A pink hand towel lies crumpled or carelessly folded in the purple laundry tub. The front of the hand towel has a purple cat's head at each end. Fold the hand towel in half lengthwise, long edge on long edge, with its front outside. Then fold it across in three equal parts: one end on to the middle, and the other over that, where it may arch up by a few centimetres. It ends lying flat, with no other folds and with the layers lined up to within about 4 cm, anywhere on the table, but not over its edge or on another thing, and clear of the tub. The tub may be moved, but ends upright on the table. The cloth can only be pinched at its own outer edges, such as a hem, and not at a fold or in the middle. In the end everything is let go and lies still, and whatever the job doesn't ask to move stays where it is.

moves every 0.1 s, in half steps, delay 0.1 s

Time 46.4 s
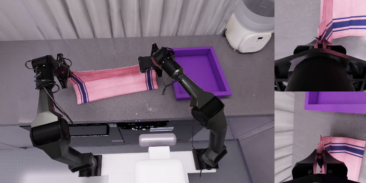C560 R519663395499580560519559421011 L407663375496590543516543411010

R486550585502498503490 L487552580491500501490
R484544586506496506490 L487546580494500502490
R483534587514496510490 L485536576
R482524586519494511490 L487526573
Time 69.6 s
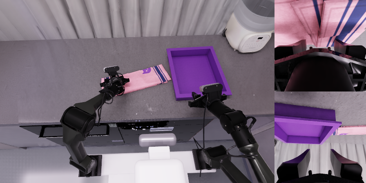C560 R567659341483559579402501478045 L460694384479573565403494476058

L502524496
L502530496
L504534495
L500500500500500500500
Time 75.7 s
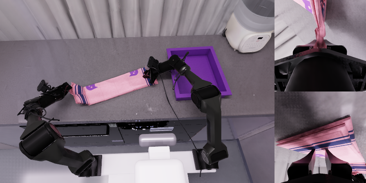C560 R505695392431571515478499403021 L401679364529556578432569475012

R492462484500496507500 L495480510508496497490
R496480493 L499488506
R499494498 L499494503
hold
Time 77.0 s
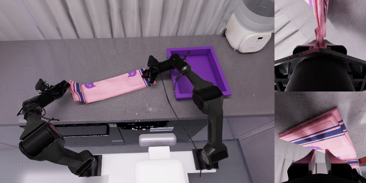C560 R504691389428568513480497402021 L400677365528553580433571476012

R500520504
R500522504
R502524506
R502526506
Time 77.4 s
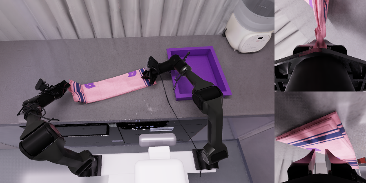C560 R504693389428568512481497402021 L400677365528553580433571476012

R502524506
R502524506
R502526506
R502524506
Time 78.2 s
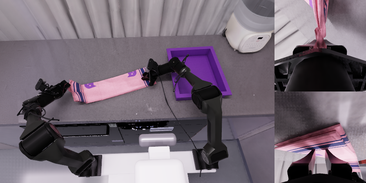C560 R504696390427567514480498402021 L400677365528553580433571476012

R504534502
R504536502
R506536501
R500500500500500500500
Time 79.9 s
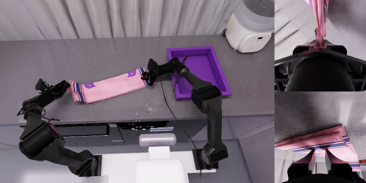C560 R503696390426566515480500402021 L400677365528553580433571476012

R502504499
R502504499
R502504499
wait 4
L509492503497502502490
L520484506496502505490
L544466512493502512490
L561452517491502520490
L572444523491500523490
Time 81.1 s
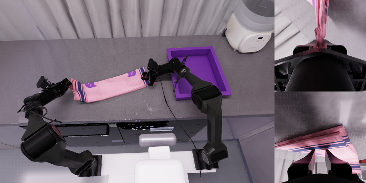C560 R503696390426566515480500402021 L407672367528556578430567476012

L574444526492498524490
L570452526490496525490
L562458529490494525490
L553466530492492529490
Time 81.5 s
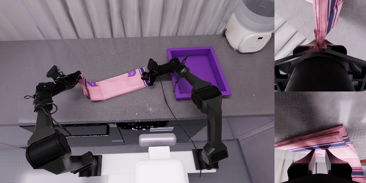C560 R503696390426566515480500402021 L421665369526563573423559476012

L548468533495492529490
L546468537501490531490
L544464543508488531490
L552472550511490531490
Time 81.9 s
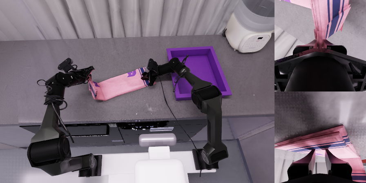C560 R503696390426566515480500402021 L435661371517574565416545471011

L558478556512492530490
L567490564512494533490
L577498564512496533490
L582512564513498535490
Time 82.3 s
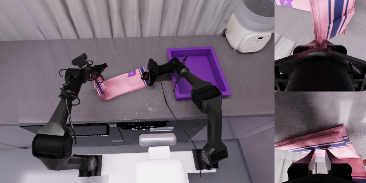C560 R503697390427566515480500402021 L446662375506578563412534467011

L584518563514500536490
L581530562516504535490
L580538560516506532490
L570548557517508530490
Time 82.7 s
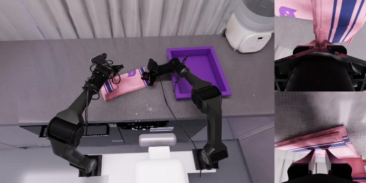C560 R503697390427566515480500402021 L460671380493580559409518464011

L565554553516508528490
L552560547516510525490
L544562543517512522490
L531540537518514517490
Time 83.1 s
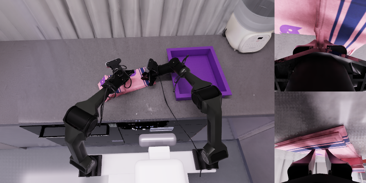C560 R503697390427566515480500402021 L469686384483581557408507462011

L525522534519516514490
L517498530518516512490
L511488524517514511490
L507484522514514510490
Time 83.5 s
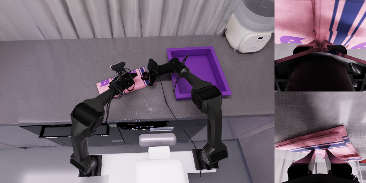C560 R503697390427566515480500402021 L472693386480579558408505462011

L508482519514514510490
L506482520514516510490
L506482520514516510490
L505484518513514508490
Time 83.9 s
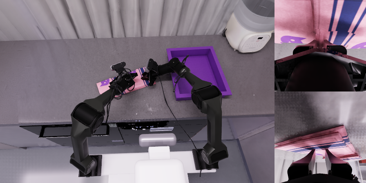C560 R503697390427566515480500402021 L472693387481578560407505464011

L501484513510510508490
L499484510507506507490
L499488506505504504490
L499490503
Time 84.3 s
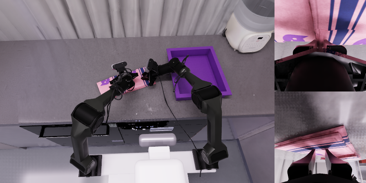C560 R503697390427566515480500402021 L473692388481575563405503468011

L499494503
L498494501
L498494501
L500496500
L498496501
L498496501
hold
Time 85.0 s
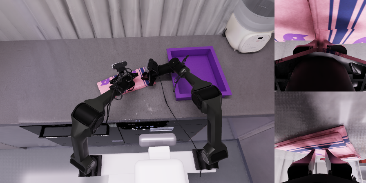C560 R503697390427566515480500402021 L473691388481575564405503468011

hold
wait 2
R500496500 L500500500500500500514
R500492500
R500486500503498501500 L500500500500500500523
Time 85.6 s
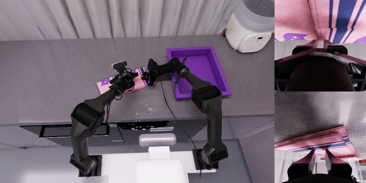C560 R503697390427566515480500402021 L473691388481574564405503468018

R500478500 L500500500500500500513
R525442491 L505468485500500500509
R549404480500500500500 L509436473
R576382463495514496500 L522426476
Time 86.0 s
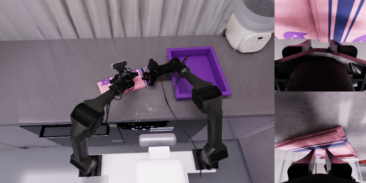C560 R505696389428568514480499402021 L473689388482574565405504469037

R587368451495528492500 L538432485
R593380437494546487500 L557460506500500500500
R596398428492558484500 L571482521502502499500
R601414427497566485500 L579500530501502497500
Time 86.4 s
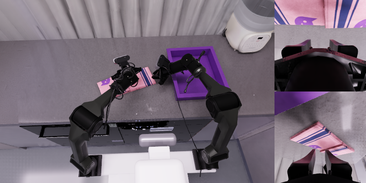C560 R523678377438576521462495408021 L481676388482572566405506468038

R605422434504572488500 L582508530501502497500
R608430435510574493500 L591510529502502496500
R606438436516574499500 L598508527504504495500
R606446436522572505500 L609510525506504494509
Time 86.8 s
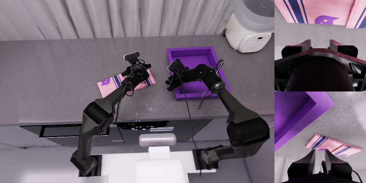C560 R541669361457580541430499429021 L495677394484572568405508469038

R607452438529570508500 L617510522506504491509
R607456438536568512500 L604528516505502492507
R609458441541568516500 L589546512503500493500
R591462460541556516500 L554558506498498497500
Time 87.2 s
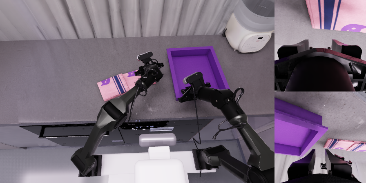C560 R558665344474573563408501460021 L512683398488571570405512470049

R571464480539544515500 L526560500496496500500
R540466507530524509500 L509532499
R518466524524512504500 L506504498
R506466534519504500500 L506486498
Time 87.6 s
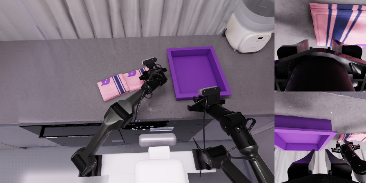C560 R567664337482564574402498478021 L514694397485573567406509469049

R501468538516502499500 L506478498504500495500
R500468536515500497500 L506480498504500495500
R500468536515500497500 L506480498
R499468532515500497500 L504480500
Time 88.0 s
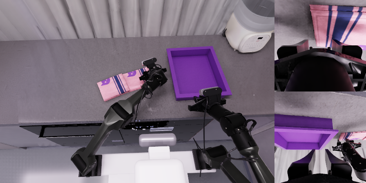C560 R567663337482563576402498479021 L514694397485573567406510468049

R500474526512500497500 L504482500
R499486517508500497500 L503488501
R498494508 L503496501
R497498502
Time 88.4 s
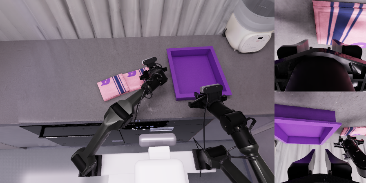C560 R568660341483559579402501479021 L515691397486572568406512468049

hold
hold
hold
hold
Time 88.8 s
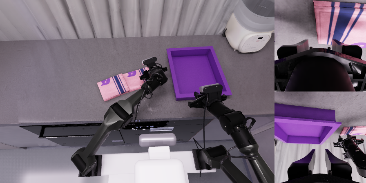C560 R567660341483558579402500479021 L515691397487572568406512468049

L496506500
L493512500
L493514500
L492516503
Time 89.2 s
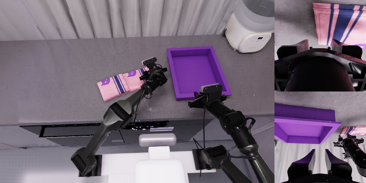C560 R567660341483558579402500479021 L515692397487572568406512469049

L492518503
L491516504
L491516504
L492518503
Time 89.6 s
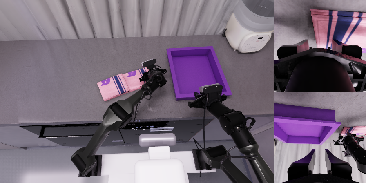C560 R567660341483558579402500479021 L515695397488572568406513469049

L492518503
L492524503
L491530501
L491530501
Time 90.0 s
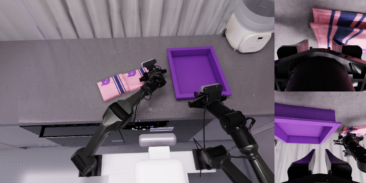C560 R567660341483558579402500479021 L515695397488571569406514470049

L488534500498496504500
L490540499495496503500
L500500500500500500500
L500500500
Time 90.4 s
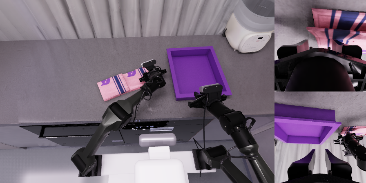C560 R567660341483558579402500479021 L515695398488570570406515470049

L497504499
L497506499
L499506498498500501460
L497508499498500501460
L497508499498500501465
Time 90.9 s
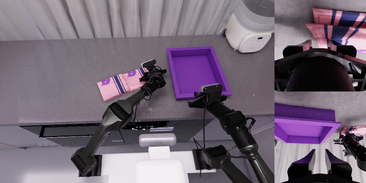C560 R567660341483558579402500479021 L515695398489570571406515470015

L497510499498500501484
L497510499498498501489
L497508499498498501489
L496508498498498501489
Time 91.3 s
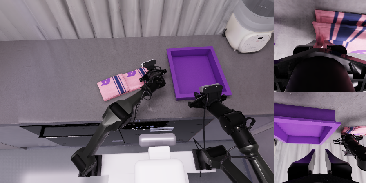C560 R567660341483558579402500479021 L515695398489570571406515470011

L496508498
L496508498
L496508498
L497508499
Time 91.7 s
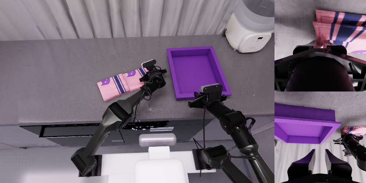C560 R567660341483558579402500479021 L515696398489570571406516470011

L497506499
L497506499
L497504499
L497504499
L497504499
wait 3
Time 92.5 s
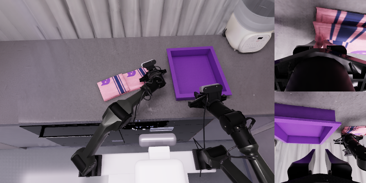C560 R567660341483558579402500479021 L515696398489570570406515470011

L494488499
L491476497
L481438493497500502490
L472402490496500500490
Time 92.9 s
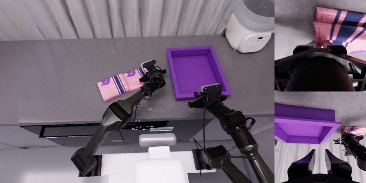C560 R567660341483558579402500479021 L514696397488571570406514469011

L460372483495500496490
L446356483497498492490
L426362479501496490490
L416374473501496487490
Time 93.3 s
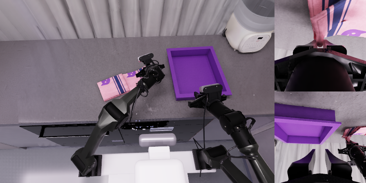C560 R567660341483558579402500479021 L508679394487574566406512468011

L406396468505496482490
L401414464507498478490
L398436464512498471490
L396450465517500463490
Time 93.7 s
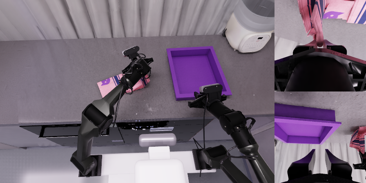C560 R567660341483558579402500479021 L491663387489574566408518464011

L396472465520500454490
L397488467522500450490
L409508471523498447490
L420520476520498446490
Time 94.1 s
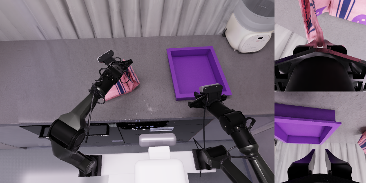C560 R567660341483558579402500479021 L467659378503569573417542463011

L440532484519498452490
L453534494518498458490
L473524506517498467490
L485512514517496475490
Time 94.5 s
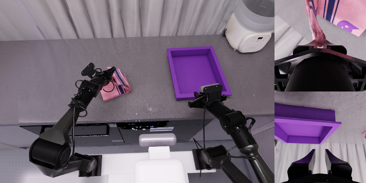C560 R567660341483558579402500479021 L456666372514565575427558463011

L495498522516496480490
L500490526515496486490
L503488527511496488490
L503486527511494488490
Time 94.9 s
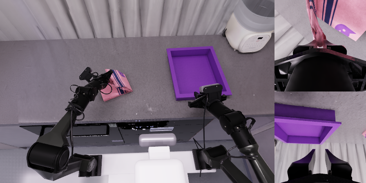C560 R567660341483558579402500479021 L455668371518562576430563466011

L501488528511494491490
L501488528511494491490
L502492525508494490490
L503494519505496492490
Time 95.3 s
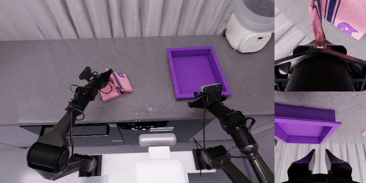C560 R567660341483558579402500479021 L455667372518559578432565467011

L501496513504496495490
L500494507
L500492504
L501496502
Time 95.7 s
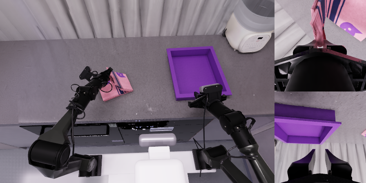C560 R567660341483558579402501479021 L455667374518558580435568466011

hold
hold
hold
hold
